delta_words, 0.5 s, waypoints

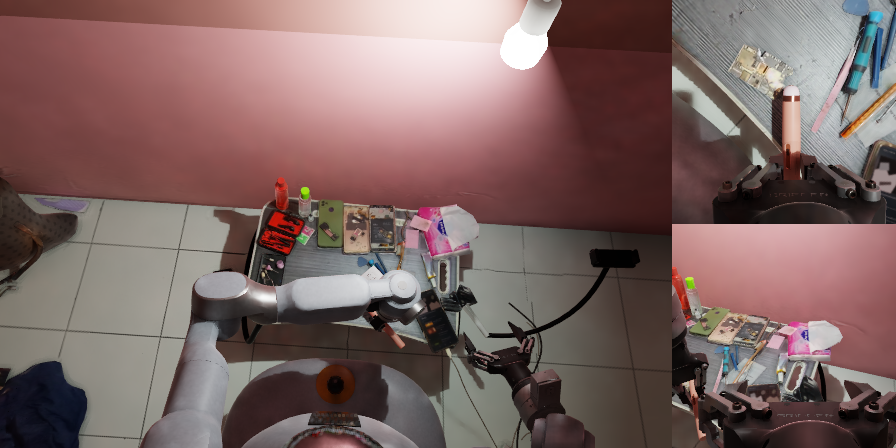R 336 1083 219, -20 58 79, 97 0 24, 102. L 129 1272 268, 0 100 1, 77 0 64, 17. Camera 1309, 0 92 40, 100 -1 0

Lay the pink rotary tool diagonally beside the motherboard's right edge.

L right 11 down 10 near 6 ccw 1 close 17
